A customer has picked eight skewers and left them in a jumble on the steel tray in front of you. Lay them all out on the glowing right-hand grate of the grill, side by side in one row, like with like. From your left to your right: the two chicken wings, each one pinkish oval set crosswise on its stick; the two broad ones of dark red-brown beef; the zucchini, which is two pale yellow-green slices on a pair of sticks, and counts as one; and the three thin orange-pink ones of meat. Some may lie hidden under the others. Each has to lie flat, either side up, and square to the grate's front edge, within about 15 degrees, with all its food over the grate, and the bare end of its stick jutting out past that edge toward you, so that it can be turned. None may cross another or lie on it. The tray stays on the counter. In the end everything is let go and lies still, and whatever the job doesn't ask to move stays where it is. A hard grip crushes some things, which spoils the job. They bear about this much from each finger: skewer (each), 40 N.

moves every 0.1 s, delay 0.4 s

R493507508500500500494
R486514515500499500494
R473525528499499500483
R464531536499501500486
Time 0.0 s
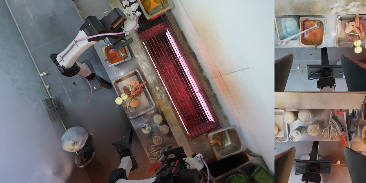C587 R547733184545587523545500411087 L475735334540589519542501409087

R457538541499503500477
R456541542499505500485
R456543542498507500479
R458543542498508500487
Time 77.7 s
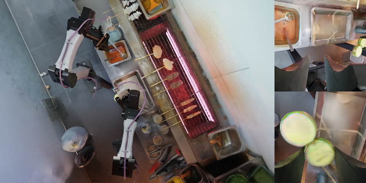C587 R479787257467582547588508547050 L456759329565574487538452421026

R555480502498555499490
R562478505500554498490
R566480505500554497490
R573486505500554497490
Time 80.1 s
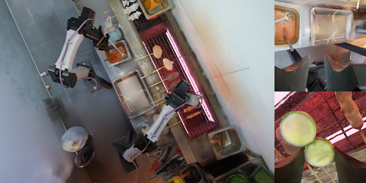C587 R560780263548587507488514402050 L456759329565574487538452421026

R508511493496503498490
R503510497497501499490
R501507499
R500504500
hold
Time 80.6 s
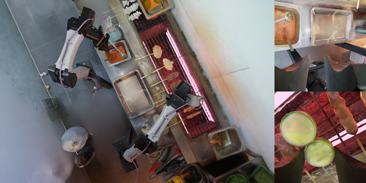C587 R562781261551586503486512402050 L456759329565574487538452421026

hold
hold
hold
R499499501500500501514
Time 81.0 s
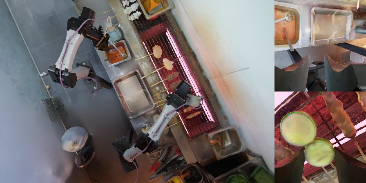C587 R563783260551586501485510402050 L456759329565574487538452421026

R499499500500500501508
R499497501500500500514
R500495501500500500505
R497484499
R496472498
R486457496
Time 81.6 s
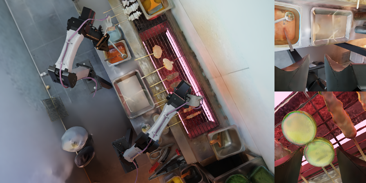C587 R563784260551586501485510402060 L456759329565574487538452421026

R478446495504500498500
R460444487505500497500
R446437485507500495500
R434440478507500495500
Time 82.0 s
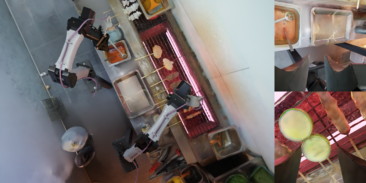C587 R561780258549587498485506401064 L456759329565574487538452421026

R433452474506501496500
R441467474504502498500
R449475476503502498500
R464481483503502498500
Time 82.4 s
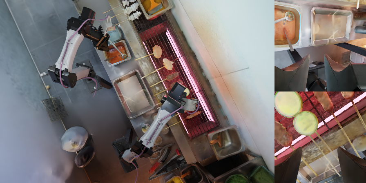C587 R546766252549587499486507401064 L456759329565574487538452421026

R475484487503502498500
R487488492502502498500
R492491494
R494492496
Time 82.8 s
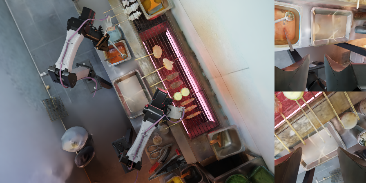C587 R529758244550587500486508401064 L456759329565574487538452421026

R495492496
R495492496
R495492496
R496492497
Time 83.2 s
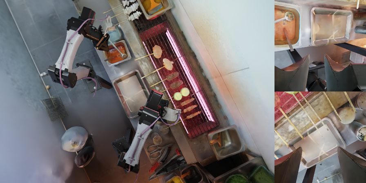C587 R527757244551586500485509402064 L456759329565574487538452421026

R497494497
R499497498
hold
hold
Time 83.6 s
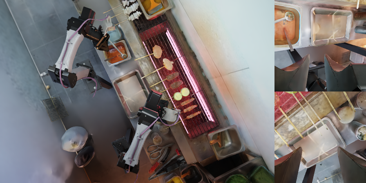C587 R526755243552586501485510402064 L456759329565574487538452421026

hold
hold
hold
hold
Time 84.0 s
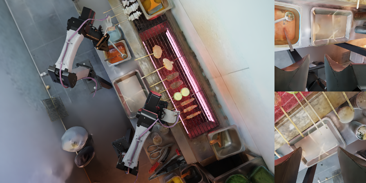C587 R526754243552585501485511402064 L456759329565574487538452421026

hold
hold
hold
hold
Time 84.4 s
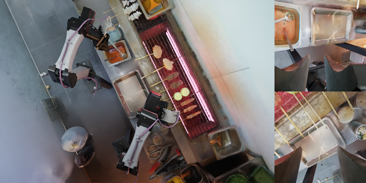C587 R526754243552585501485511402064 L456759329565574487538452421026

hold
hold
hold
hold
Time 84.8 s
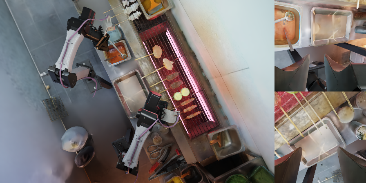C587 R526754243552585501485511402064 L456759329565574487538452421026

done
